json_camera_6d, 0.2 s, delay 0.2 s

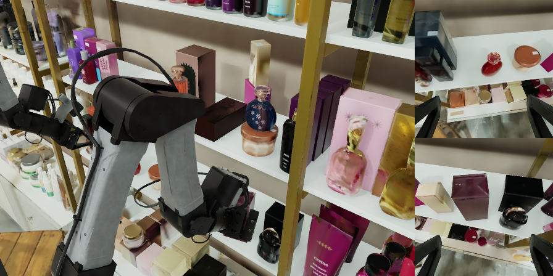R 59 182 864, 36 16 92, 89 25 -39, 98. L -392 -8 1140, 60 22 77, 69 36 -63, 98. Camera 487, -1 -85 -53
{"right": {"position": [0.059, 0.182, 0.864], "rotation": [0.287, -0.957, 0.050, 0.888, 0.246, -0.388], "gripper": 0.098}, "left": {"position": [-0.392, -0.008, 1.140], "rotation": [0.412, -0.909, -0.065, 0.688, 0.357, -0.631], "gripper": 0.098}}

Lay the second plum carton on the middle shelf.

{"right": {"position": [0.057, 0.192, 0.904], "rotation": [0.203, -0.977, -0.071, 0.914, 0.215, -0.344], "gripper": 0.098}, "left": {"position": [-0.391, -0.004, 1.143], "rotation": [0.380, -0.913, -0.150, 0.667, 0.383, -0.639], "gripper": 0.098}}
